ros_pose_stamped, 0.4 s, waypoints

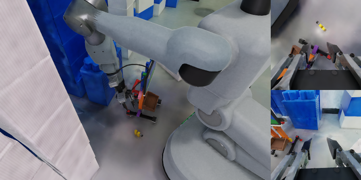R 389 -282 337, 66 57 -48, 64 -77 -3, 37. L 303 204 196, -43 -9 -90, 54 77 -33, 40. Camera -143 566 1000, 50 -44 -75, -66 -75 0
right_pose: {position: {x: 0.3890, y: -0.2822, z: 0.3368}, orientation: {x: -0.812, y: -0.287, z: -0.473, w: 0.187}}
right_gripper: {position: 0.0374}
left_pose: {position: {x: 0.3034, y: 0.2035, z: 0.1962}, orientation: {x: -0.318, y: -0.921, z: 0.114, w: 0.194}}
left_gripper: {position: 0.0396}

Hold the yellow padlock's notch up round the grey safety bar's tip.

right_pose: {position: {x: 0.3890, y: -0.2823, z: 0.3369}, orientation: {x: -0.812, y: -0.287, z: -0.472, w: 0.187}}
right_gripper: {position: 0.0383}
left_pose: {position: {x: 0.2815, y: 0.2181, z: 0.1254}, orientation: {x: -0.105, y: -0.964, z: 0.061, w: 0.236}}
left_gripper: {position: 0.0406}
